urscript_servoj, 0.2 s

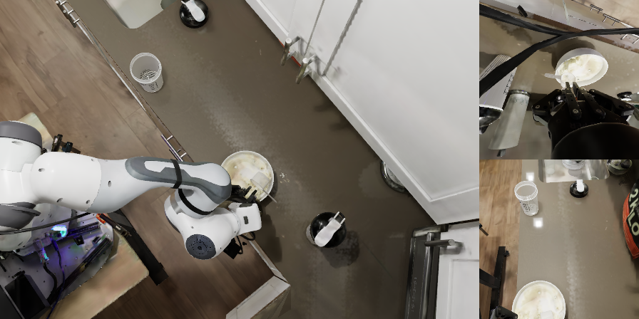R joints -19 12 -22 -123 59 140 -99, 525 -351 132, 56 15 -82, -27 96 0, 14. Camera 382 -466 1548, 12 14 -98, 80 -61 1
servoj([-0.3369, 0.2052, -0.3853, -2.1413, 1.0279, 2.4446, -1.7347])
rq_move(215)

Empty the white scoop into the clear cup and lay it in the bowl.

servoj([-0.3358, 0.2129, -0.3879, -2.1335, 1.0121, 2.4416, -1.7167])
rq_move(216)
